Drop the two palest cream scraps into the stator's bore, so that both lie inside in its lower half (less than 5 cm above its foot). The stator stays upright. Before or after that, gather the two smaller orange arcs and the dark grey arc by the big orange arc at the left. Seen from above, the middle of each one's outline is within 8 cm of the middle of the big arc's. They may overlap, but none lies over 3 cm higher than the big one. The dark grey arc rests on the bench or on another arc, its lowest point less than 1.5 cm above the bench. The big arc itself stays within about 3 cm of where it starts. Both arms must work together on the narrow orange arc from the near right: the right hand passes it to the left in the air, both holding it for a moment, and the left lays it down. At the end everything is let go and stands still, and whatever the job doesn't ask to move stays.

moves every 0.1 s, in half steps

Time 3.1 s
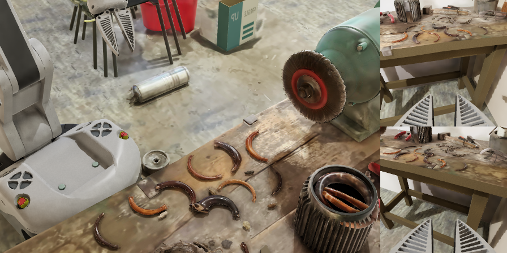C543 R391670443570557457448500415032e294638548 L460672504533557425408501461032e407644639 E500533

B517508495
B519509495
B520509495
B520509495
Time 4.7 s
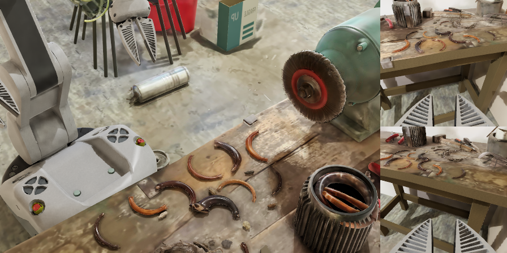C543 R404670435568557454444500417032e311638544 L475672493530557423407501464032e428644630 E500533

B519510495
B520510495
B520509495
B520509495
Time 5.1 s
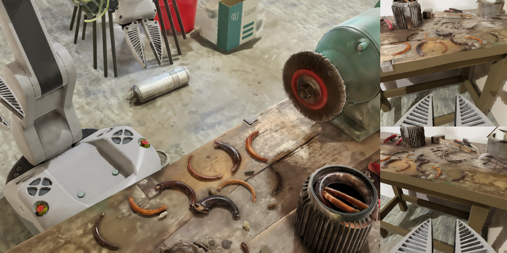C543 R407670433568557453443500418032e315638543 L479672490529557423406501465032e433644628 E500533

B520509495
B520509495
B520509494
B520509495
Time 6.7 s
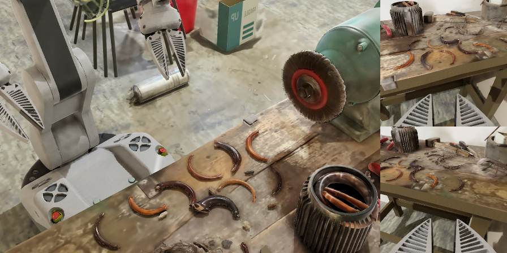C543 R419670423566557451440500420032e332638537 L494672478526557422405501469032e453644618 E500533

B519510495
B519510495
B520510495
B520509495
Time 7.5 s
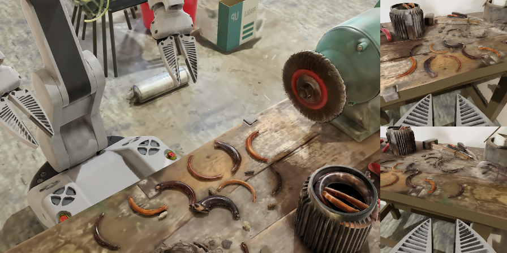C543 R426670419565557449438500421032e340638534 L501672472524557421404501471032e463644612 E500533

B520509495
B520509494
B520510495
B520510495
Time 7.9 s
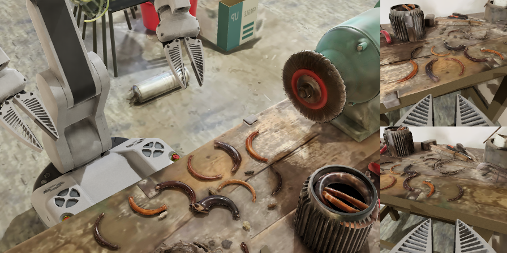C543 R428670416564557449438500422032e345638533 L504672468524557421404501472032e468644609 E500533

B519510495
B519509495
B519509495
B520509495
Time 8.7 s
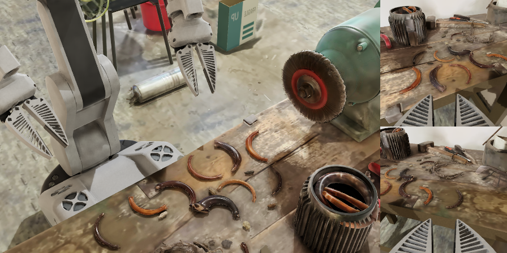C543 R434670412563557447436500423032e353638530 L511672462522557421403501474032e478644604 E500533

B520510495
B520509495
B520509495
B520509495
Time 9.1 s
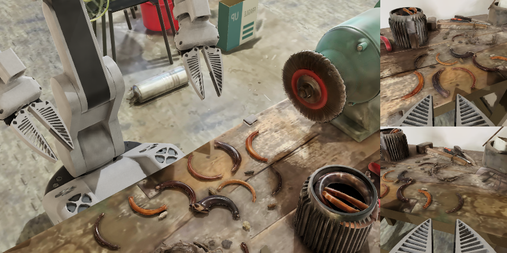C543 R437670409563557447435500424032e357638528 L515672459521557420403501475032e483644601 E500533

B519509495
B519509495
B519509495
B520510495
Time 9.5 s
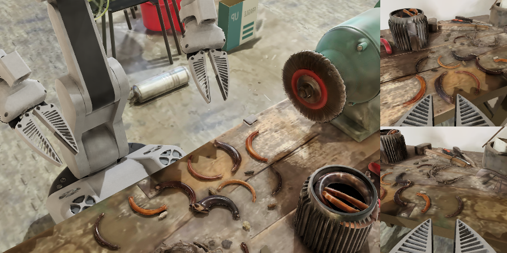C543 R440670407562557446434500424032e361638527 L518672456520557420403501476032e488644598 E500533

B520510495
B520510495
B520510494
B520509494
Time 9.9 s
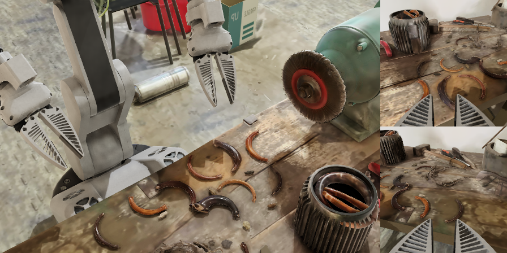C543 R443670404561557445434500425032e365638525 L521672452520557420403501477032e492644595 E500533

B515507496
B510505498
B506504499
hold
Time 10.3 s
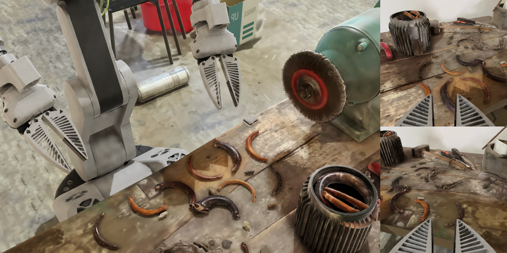C543 R445670403561557445433500425032e368638524 L524672450519557420403501478032e495644593 E500533

hold
hold
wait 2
R516500502500496500500e499502492
R559498504499484494500e504506468
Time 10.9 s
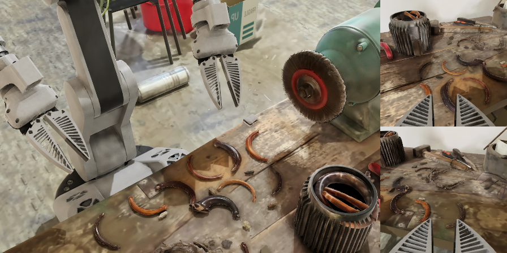C543 R448670403563557447435501424032e368639521 L524672450519557420403501478032e495644593 E500533

R615498509500470490500e509510437
R653496515498458489500e514512406
R665496521497448490500e517506381
R658502524498444496500e520496364
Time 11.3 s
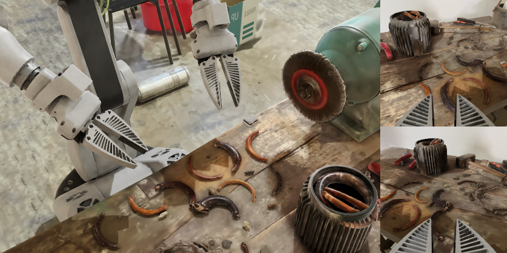C543 R479672409580552471463506407032e371639504 L524672450519557420403501478032e496644593 E500533

R627512516495444504500e521480352
R583524498493448510500e517464351
R534534473493456517500e510448357
R484538441491464523500e506436369
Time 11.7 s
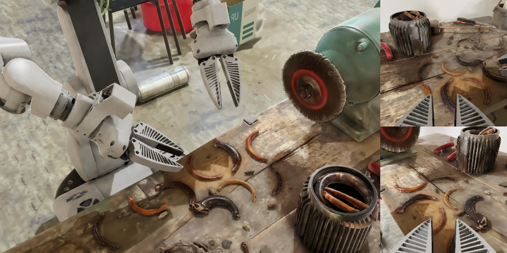C543 R495681412581559501498504400032e374633477 L524672450519557420403501478032e496644593 E500533

R445530413488474526500e500428384
R419518397490484525500e495428405
R411506398492492521500e493432425
R419496411493496517500e492446447
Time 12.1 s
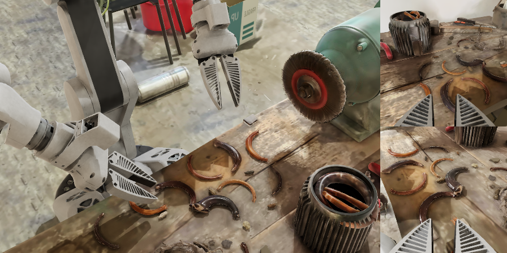C543 R480686396569572508510501400032e373621460 L524672450519557420403501478032e496644593 E500533

R446492441495500511500e495466469
R477492471e497484488
R494498495
hold
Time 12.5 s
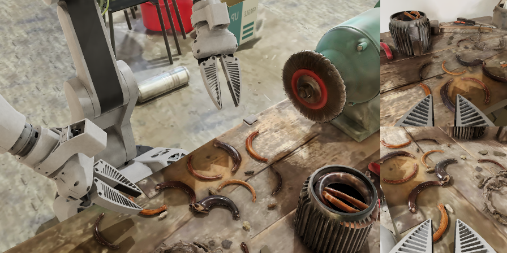C543 R475685391567574506509499400032e373617457 L524672450519557420403501478032e496644593 E500533

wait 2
R500502500500498500495
R503502500500500500495
R504502498
R506502499
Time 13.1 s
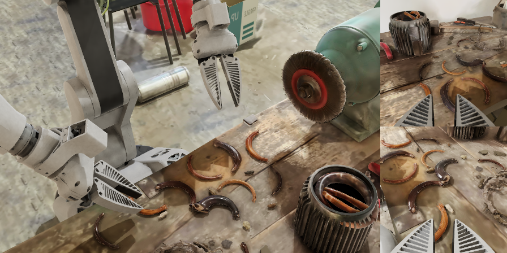C543 R476685391567574506510499400027e373617457 L524672450519557420403501478032e496644593 E500533

R506504499
R506504499
R506504499
R504506498
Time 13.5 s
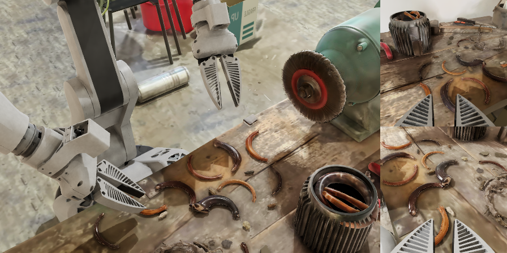C543 R477685391567574506510500400027e373617457 L524672450519557420403501478032e496644593 E500533

R502506497e499492494
R502506497e498492493
R501498491
R504500495
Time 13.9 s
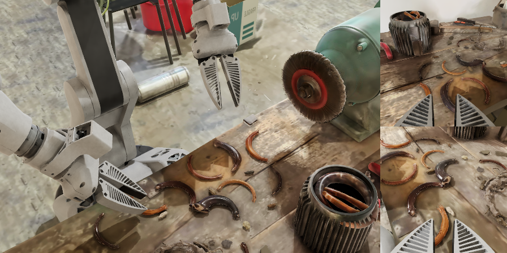C543 R478686391567574506509500400027e373617456 L524672450519557420403501478032e496644593 E500533

R504502498
R506504499
R506504499
R507504498
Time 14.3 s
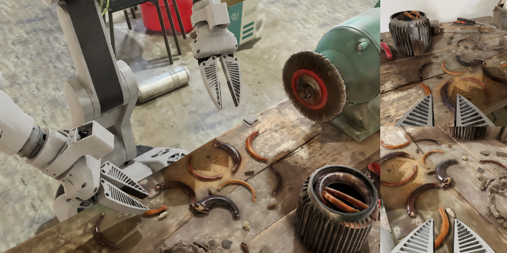C543 R478687392567574506509500400027e374617456 L524672450519557420403501478032e496644593 E500533

R505504496
R502504497
R502506497
R502506497
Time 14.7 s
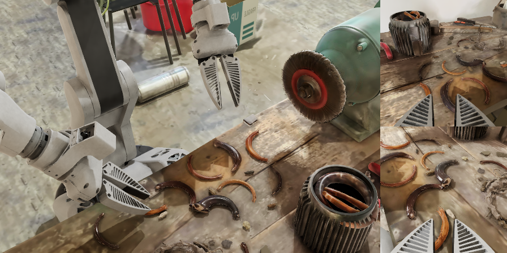C543 R479687392567574506509500400027e374617456 L524672450519557420403501478032e496644593 E500533

R504506498
R502506497
R502508497
R502506497
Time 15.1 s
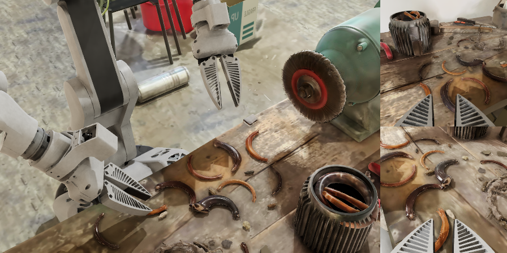C543 R480688392567574506509500400027e375618456 L524672450519557420403501478032e496644593 E500533

R505506496
R504506495
R502506497
R502506497
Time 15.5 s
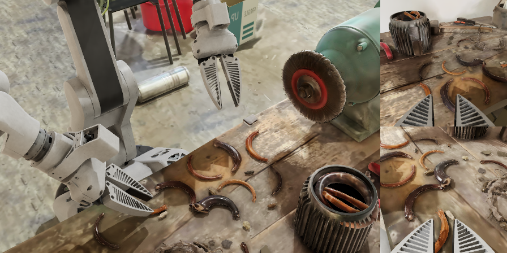C543 R481689392567574506509500400027e376618456 L524672450519557420403501478032e496644593 E500533

R504506498
R504506498
R502506497
R502506497
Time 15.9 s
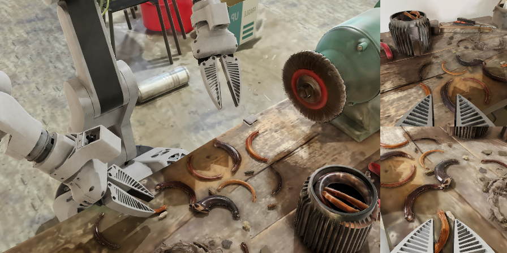C543 R481689392567574506509500400027e376618456 L524672450519557420403501478032e496644593 E500533

R504506495
R505506496
R504506498
R502506497
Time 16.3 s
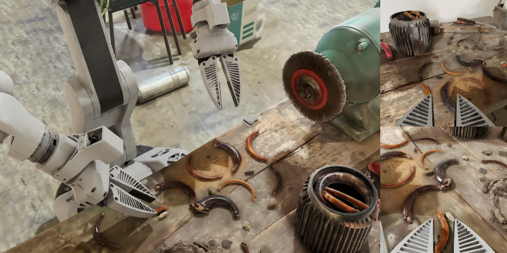C543 R482690392567574506509500400027e377619456 L524672450519557420403501478032e496644593 E500533

R500506497
R502506497
R502506497
R501506498
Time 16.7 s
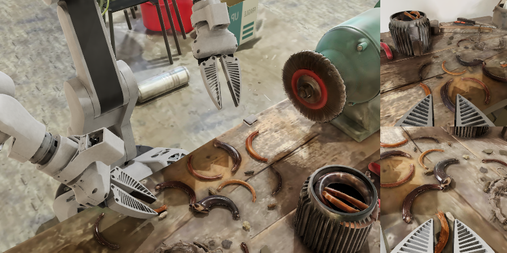C543 R482691392567574506509500400027e378619456 L524672450519557420403501478032e496644593 E500533

R500508497
R500510497
R498510499
R500508497
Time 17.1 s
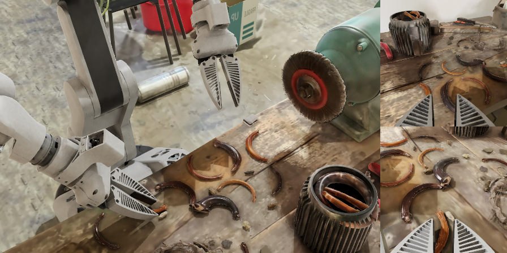C543 R482692392567574506509500400027e378619456 L524672450519557420403501478032e496644593 E500533

R500508497
R498508499
R498508499
R498510499
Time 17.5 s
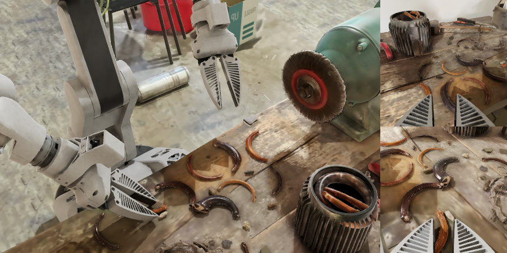C543 R482692391568573506509500400027e378620456 L524672450519557420403501478032e496644593 E500533

R498512499
R500500500
R500500500500500500500
hold
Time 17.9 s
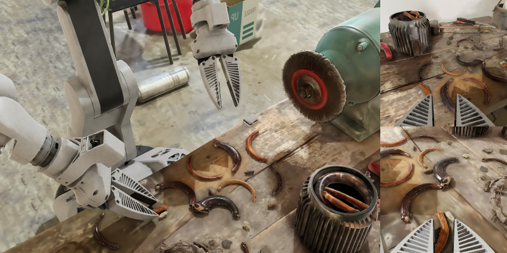C543 R483692392568573506509500400027e378620457 L523672450519557420403501478032e496644593 E500533

hold
R498504499
R498506499
R500506500500500500495
R500506500500500500495
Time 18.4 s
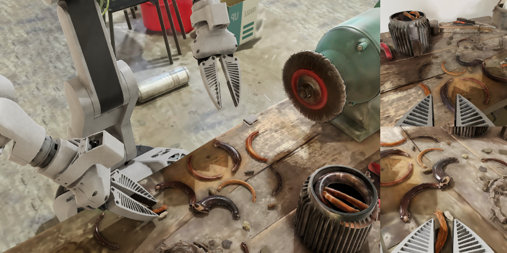C543 R483692391568573506509499400024e378620457 L523672450519557420402501478032e496644593 E500533

R499506502500500500494
R499506502500500500494
R497506500500500500494
R498506499500500503494
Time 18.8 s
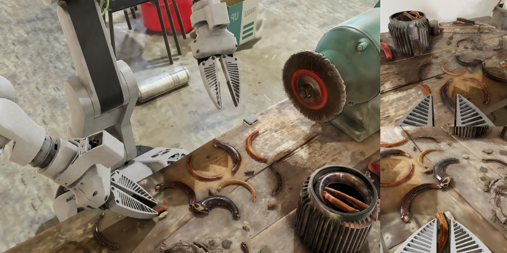C543 R483692392568573506510499400017e378620457 L523672450519557420402501478032e496644593 E500533

R498504499500500503494
R497504500499500502495
R497504500500500500495
R497504500500500500495
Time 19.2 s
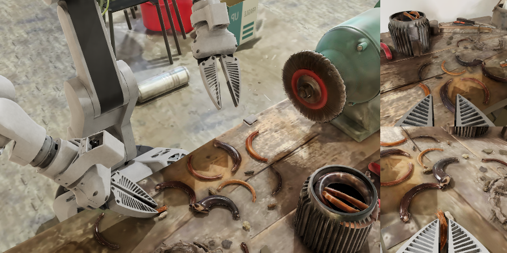C543 R483692391568573506510499400010e378620457 L523672450519557420402501478032e496644593 E500533

R497504500502500501495
R497504500502500501495
R497504500502502501507
R497494500
